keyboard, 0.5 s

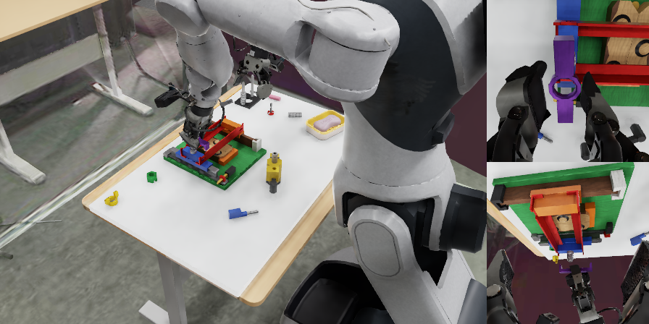R 18 718 1194, -25 93 -28, 73 -1 -68, 108. L -132 756 1012, -22 96 15, 56 0 83, 30. Camera 883, 0 64 77, 100 0 0

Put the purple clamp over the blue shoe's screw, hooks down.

L> a7 f5 w8 e2 x30
